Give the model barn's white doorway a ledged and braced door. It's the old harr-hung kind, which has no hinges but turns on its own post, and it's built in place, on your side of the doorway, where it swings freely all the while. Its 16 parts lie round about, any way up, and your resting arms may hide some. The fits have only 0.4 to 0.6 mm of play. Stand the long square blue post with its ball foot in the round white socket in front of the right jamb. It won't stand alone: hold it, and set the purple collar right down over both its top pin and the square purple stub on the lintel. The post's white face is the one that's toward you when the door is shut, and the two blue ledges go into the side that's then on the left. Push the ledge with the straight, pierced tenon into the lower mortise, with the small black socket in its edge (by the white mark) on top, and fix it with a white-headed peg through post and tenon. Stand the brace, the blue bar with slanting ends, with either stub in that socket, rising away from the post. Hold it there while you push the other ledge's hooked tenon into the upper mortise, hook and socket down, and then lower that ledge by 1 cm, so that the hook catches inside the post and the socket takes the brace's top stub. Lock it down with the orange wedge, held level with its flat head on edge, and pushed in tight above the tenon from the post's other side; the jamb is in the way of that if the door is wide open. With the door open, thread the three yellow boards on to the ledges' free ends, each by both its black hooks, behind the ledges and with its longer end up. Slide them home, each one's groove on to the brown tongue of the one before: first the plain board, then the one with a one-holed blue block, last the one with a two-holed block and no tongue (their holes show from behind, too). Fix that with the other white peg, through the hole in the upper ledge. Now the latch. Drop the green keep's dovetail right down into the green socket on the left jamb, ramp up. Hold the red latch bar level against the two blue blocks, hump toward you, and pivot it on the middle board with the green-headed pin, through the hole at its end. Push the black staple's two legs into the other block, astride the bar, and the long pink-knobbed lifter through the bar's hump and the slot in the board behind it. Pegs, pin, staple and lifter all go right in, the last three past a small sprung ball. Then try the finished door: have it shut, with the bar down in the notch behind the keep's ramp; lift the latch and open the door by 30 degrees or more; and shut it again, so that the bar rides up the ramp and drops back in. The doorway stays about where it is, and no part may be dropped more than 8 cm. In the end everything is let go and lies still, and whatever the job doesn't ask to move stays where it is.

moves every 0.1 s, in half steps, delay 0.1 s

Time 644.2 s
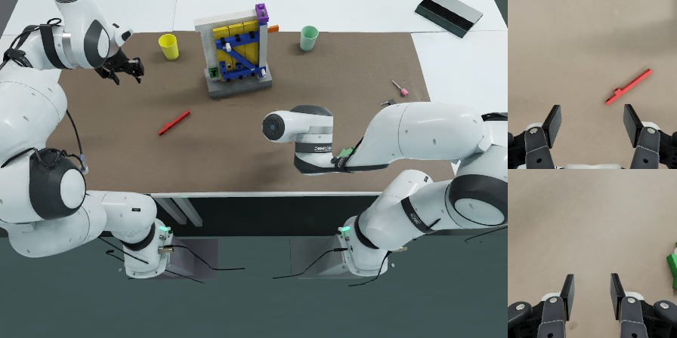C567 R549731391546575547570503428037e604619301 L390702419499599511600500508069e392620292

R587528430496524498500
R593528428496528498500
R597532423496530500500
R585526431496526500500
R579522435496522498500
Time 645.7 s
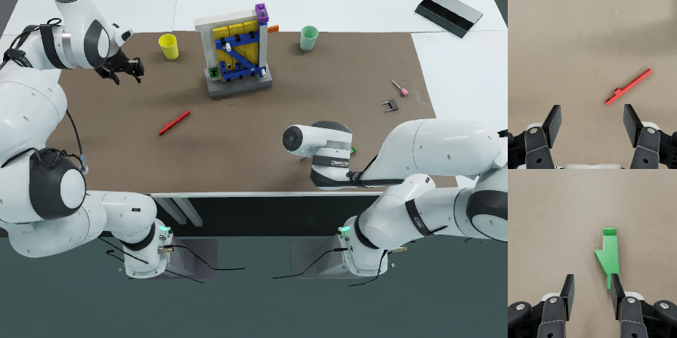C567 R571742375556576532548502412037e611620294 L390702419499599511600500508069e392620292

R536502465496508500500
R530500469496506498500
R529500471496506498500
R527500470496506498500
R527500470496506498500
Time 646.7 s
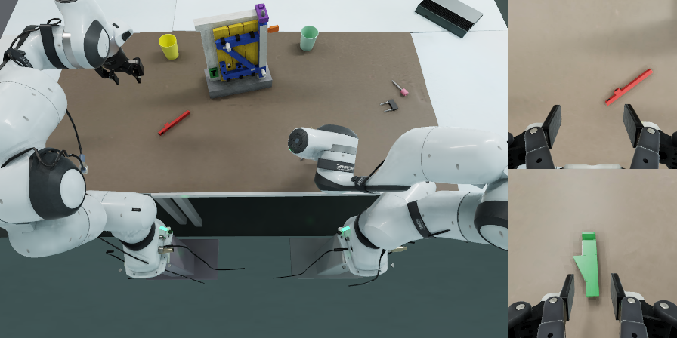C567 R576742370558576529543501410037e614622290 L390702419499599511600500508069e392620292

hold
R497502503
R497502503
R497502503
R497502503
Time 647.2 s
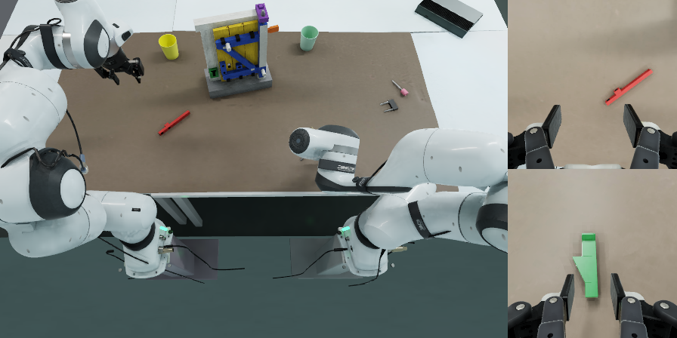C567 R576742370558577529544501410037e614622290 L390702419499599511600500508069e392620292

R497502503
R497502503
R497502503
R497524503
R497542503
R495554502
R497560503
R498556504
R500548506507500499500
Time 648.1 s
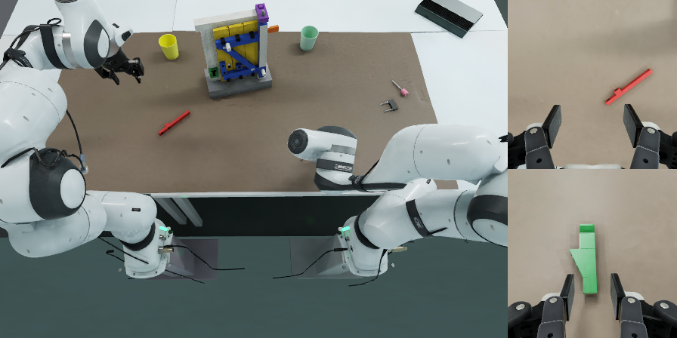C567 R576748370557578526544497410037e610620293 L390702419499599511600500508069e392620292

R500538511509500499500
R502532512509498499500
R502528512509498499500
R502528512509498499500
R500528511509498499500
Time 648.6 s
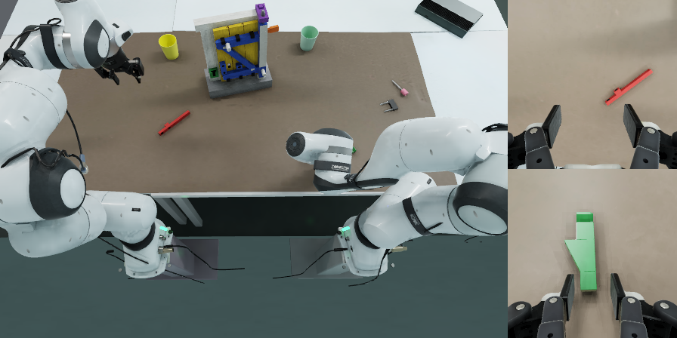C567 R576753370558577525544496410037e605619297 L390702419499599511600500508069e392620292

R500522511508498501500
R501518509508498501500
R500512511510498502500
R500510511511498500500
R500510511511498500500
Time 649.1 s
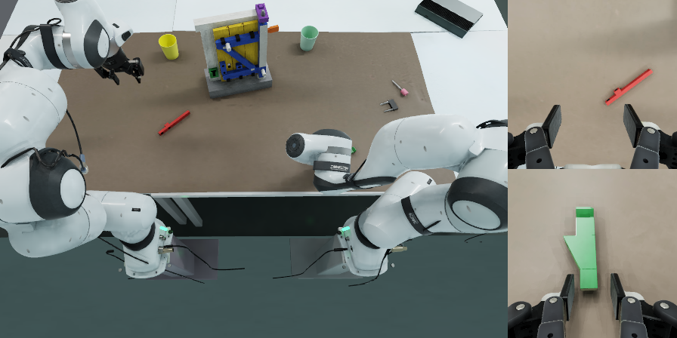C567 R576755370558578525544496410037e603619299 L390702419499599511600500508069e392620292

R501510509509498499500
R502510505506500500500
R503508503
R501504503
hold
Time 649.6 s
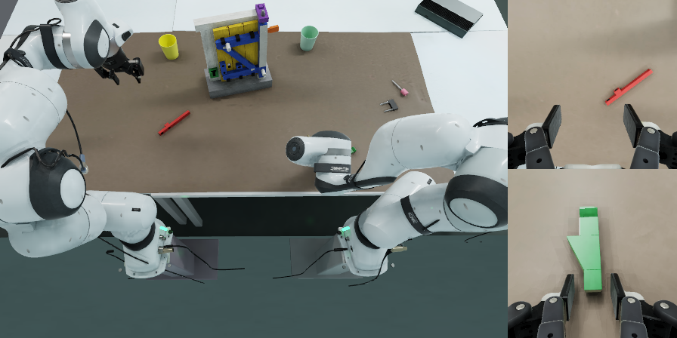C567 R576756371558577528544500410037e602619300 L390702419499599511600500508069e392620292

hold
hold
hold
R500498500500500500462
R500498500500500500462
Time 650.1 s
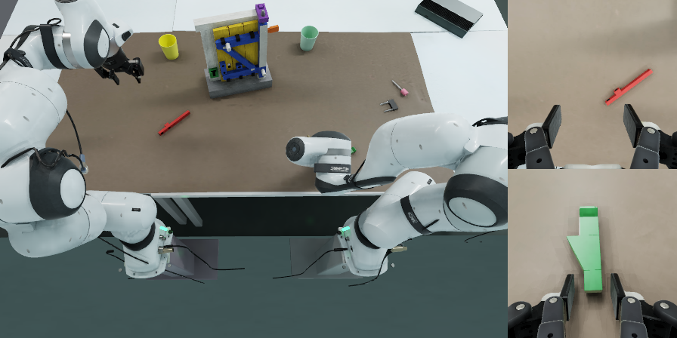C567 R576756371558577528544500410035e602619300 L390702419499599511600500508069e392620292

R500498500500500500464
R500498500500500500480
R500498500500500500483
R500498500500500500483
R500498500500500500483
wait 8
R500468500
R500440500
R497410501499498502490
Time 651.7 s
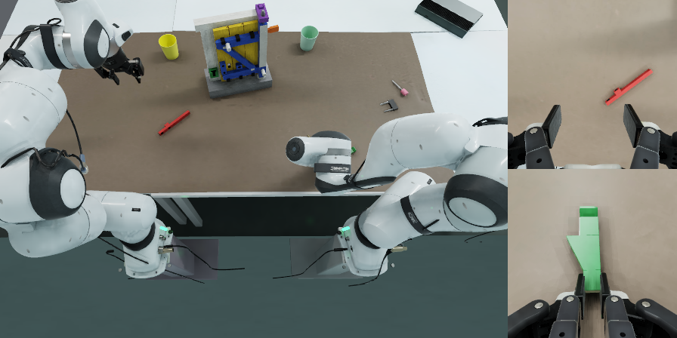C567 R576755372559576529543500410016e604619298 L390702419499599511600500508069e392620292

R493392497494496504490
R472406499479492513490
R455428503466488520490
R442452509456486527490
R437466515450484527490
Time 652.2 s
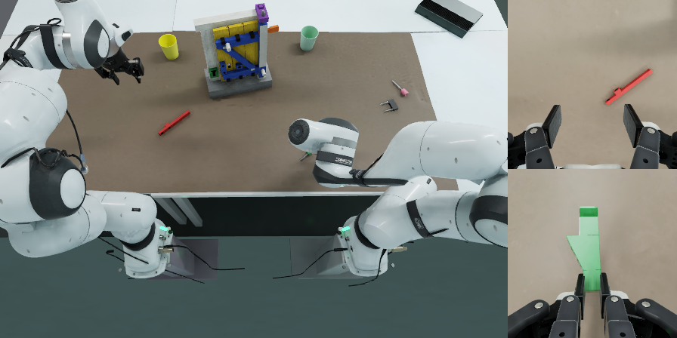C567 R572740375551582524548496412016e613621292 L390702419499599511600500508069e392620292

R432474517448484526490
R428478518446484525490
R424482521446484525490
R421484523445482523490
R420484525445482523490
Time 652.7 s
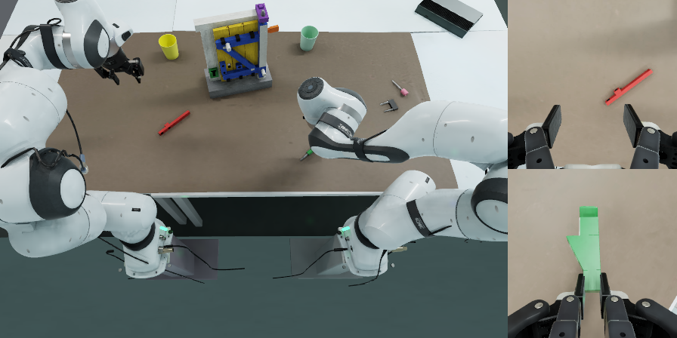C567 R563734379535594506557484420016e614621297 L390702419499599511600500508069e392620292

R419484527445480523490
R416484530448480526490
R413482531451480529490
R409482532459480535490
R407482531463480541490
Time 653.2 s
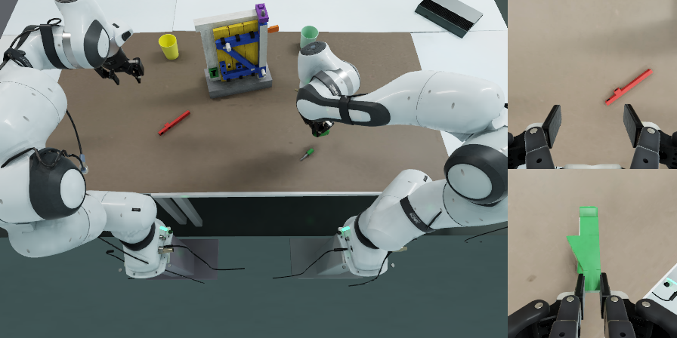C567 R550730385516596479571474434016e605619309 L390702419499599511600500508069e392620292

R407482526470480546490
R408482523476482548490
R408480523479482552490
R406480522482482553490
R406480524484482554490
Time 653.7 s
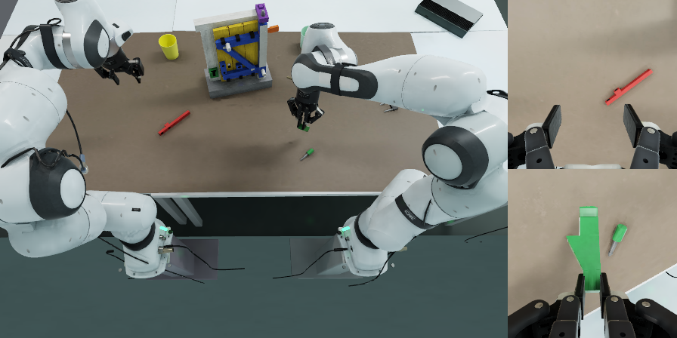C567 R536727390490594467582489444016e598619317 L390702419499599511600500508069e392620292

R407482526486484555490
R406482528486484555490
R406484528486484555490
R403482531490484556490
R399482534496486557490
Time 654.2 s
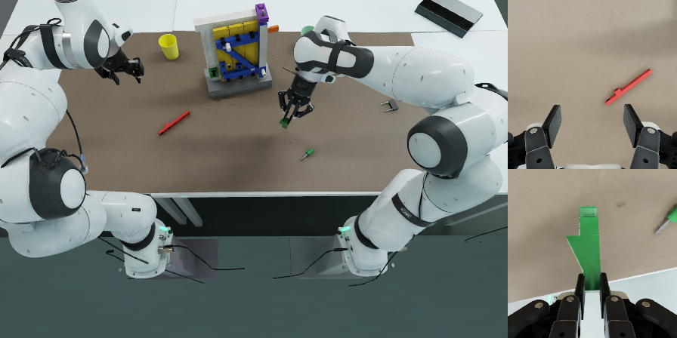C567 R521723394463583458586513450016e593620322 L390702419499599511600500508069e392620292

R399482536505492556490
R400480537511498557490
R402478537518504555490
R405476541525508554490
R409478536529512551490
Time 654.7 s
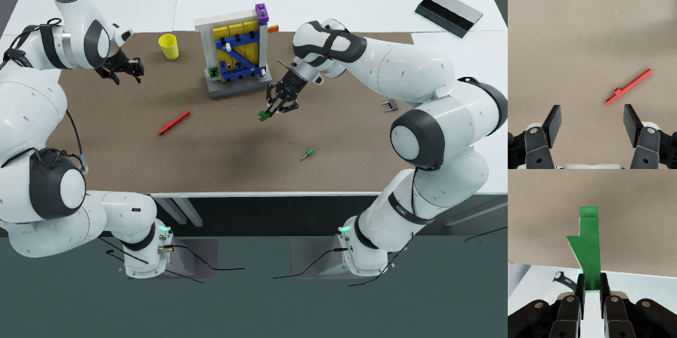C567 R507720399440571462578540453016e589621325 L390702419499599511600500508069e392620292

R410482530529514549490
R412482524529514549490
R413482522529514549490
R415480523531516550490
R416482526532516548490
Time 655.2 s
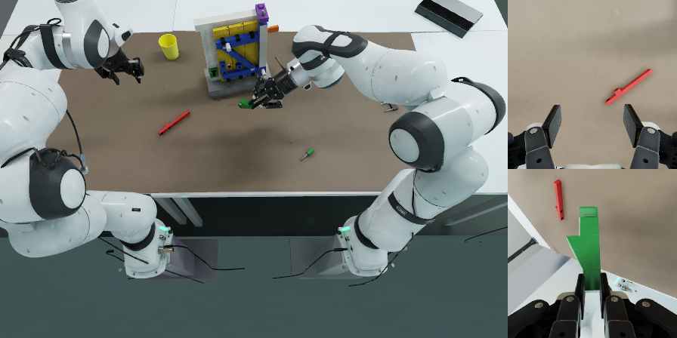C567 R490715406417552480555572457016e587622325 L390702419499599511600500508069e392620292

R417486528531516545490
R415488532532518543490
R416490541533520542490
R418494546536524539490
R426496558536528532490
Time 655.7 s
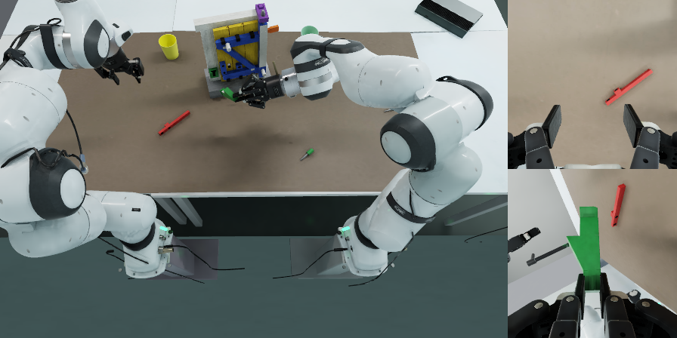C567 R476711411404527498527591467016e582623327 L390702419499599511600500508069e392620292

R431496567536534528490
R438498581536538522490
R442498588537542515490
R445500592537544511490
R446502593537544509490
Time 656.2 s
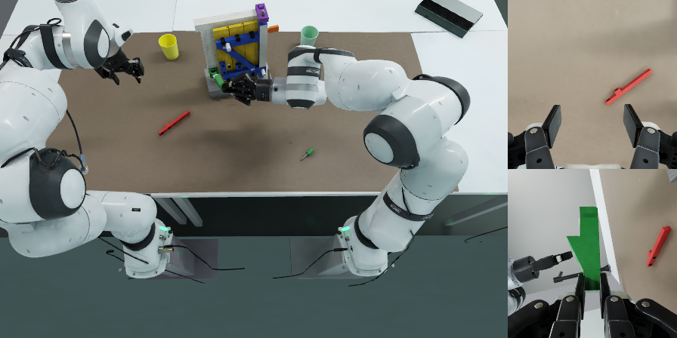C567 R468710421403512521508598481016e575625330 L390702419499599511600500508069e392620292

R451518581532540507490
R458532569526534504490
R465540559521526502490
R473542543514518502490
R478534532510512502490
